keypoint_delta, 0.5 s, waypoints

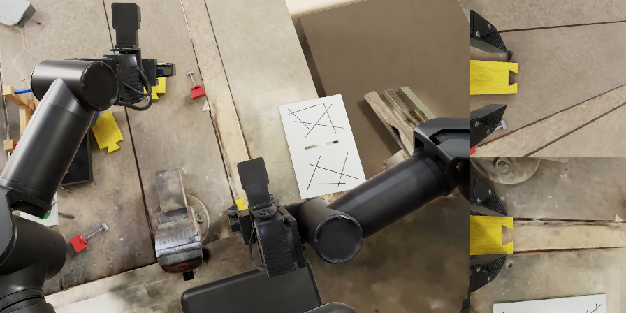R 35 851 106, -9 94 33, 97 1 25, 58. L -199 842 431, 0 86 50, 100 0 0, 77. Camera 890, 0 97 25, 100 0 0

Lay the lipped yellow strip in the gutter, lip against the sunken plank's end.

R498512498543501511462500490 L500500501496501499505500499
